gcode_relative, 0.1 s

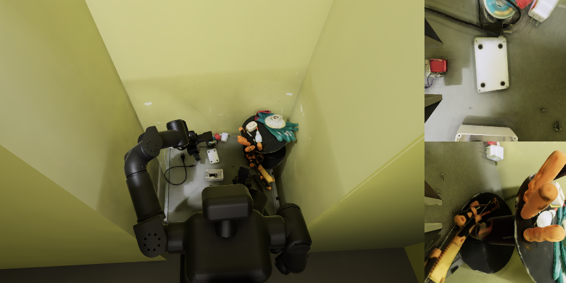R 345 -132 132, 76 -32 -57, -38 -92 0, 23. L 510 105 74, 3 -26 -97, -99 -12 0, 55. Camera -171 35 1303, 53 -1 -85, -5 -100 -2

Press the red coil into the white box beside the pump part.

T1 G91 G1 X0.0 Y0.0 Z0.0 A0.0 B0.0 C0.0 S23.7
T2 G91 G1 X0.5 Y-0.5 Z-9.0 A0.2 B0.0 C0.4 S43.6
